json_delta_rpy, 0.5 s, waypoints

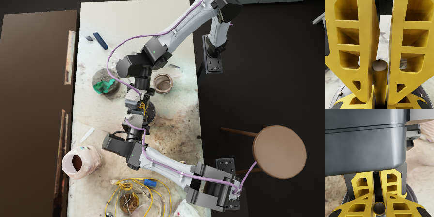R 360 -8 160, 21 78 -59, 96 -27 -3, 8. L 360 -8 127, -17 -92 -36, -99 17 3, 7. Camera 275 138 854, -1 -20 -98, -100 5 0

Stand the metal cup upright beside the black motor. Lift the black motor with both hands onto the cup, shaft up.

{"right": {"position": {"x": -29.5, "y": -39.8, "z": 86.4}, "rotation": {"roll": 0.4, "pitch": -0.7, "yaw": 0.3}, "grip": 0.00}, "left": {"position": {"x": -28.5, "y": -42.0, "z": 87.2}, "rotation": {"roll": -1.4, "pitch": -0.2, "yaw": -0.6}, "grip": 0.00}}
